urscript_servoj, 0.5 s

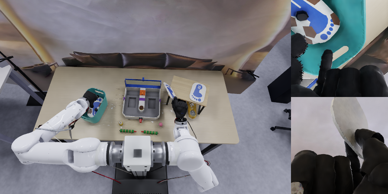R joints -115 -61 81 -105 -66 13 -58, 410 -236 262, 85 49 -20, -47 50 -73, 3, tips -33 -143 189, -15 -146 186, -42 -128 96, -29 -131 86, -8 -124 84. L joints 56 -5 -28 -111 47 4 -10, 439 353 164, 0 0 -100, 99 -12 0, 36, tips -20 130 202, -13 170 188, -28 134 93, -16 135 89, 2 128 78. Camera -147 -24 1279, 49 -2 -87, -2 -100 1
servoj([-2.0146, -1.0695, 1.4106, -1.8308, -1.1491, 0.2209, -1.0182]) # right
rq_move(246) # right
set_thumb([-0.033, -0.143, 0.189]) # right
set_index([-0.015, -0.146, 0.186]) # right
set_middle([-0.042, -0.128, 0.096]) # right
set_ring([-0.029, -0.131, 0.086]) # right
set_little([-0.008, -0.124, 0.084]) # right
servoj([0.9697, -0.0949, -0.4803, -1.9372, 0.8143, 0.0750, -0.1704]) # left
rq_move(162) # left
set_thumb([-0.020, 0.130, 0.202]) # left
set_index([-0.013, 0.170, 0.188]) # left
set_middle([-0.028, 0.134, 0.093]) # left
set_ring([-0.016, 0.135, 0.089]) # left
set_little([0.002, 0.128, 0.078]) # left

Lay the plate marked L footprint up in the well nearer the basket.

servoj([-2.0128, -0.9495, 1.3337, -1.9484, -1.4696, 0.3921, -0.7691]) # right
rq_move(255) # right
set_little([-0.008, -0.124, 0.083]) # right
rq_move(155) # left
